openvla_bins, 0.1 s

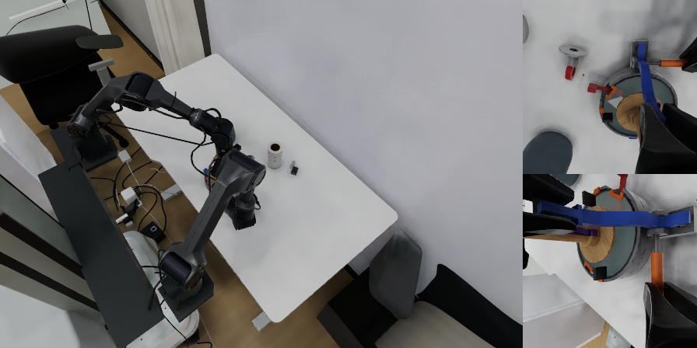R -131 95 1209, -36 -19 91, 56 74 37, 9. L -120 -9 1184, -1 53 85, -58 69 -44, 13. Camera 1095, 0 -55 -84

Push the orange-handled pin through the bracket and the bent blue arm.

129 127 129 128 128 128 0 128 128 128 128 128 128 0
